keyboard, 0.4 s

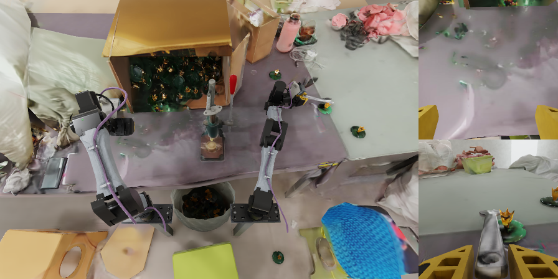R 527 925 786, 100 2 7, 7 5 -100, 24. L -336 716 458, -1 85 52, 100 0 2, 75. Camera 1002, 1 87 49, 100 -1 0

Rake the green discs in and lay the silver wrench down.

R> x24
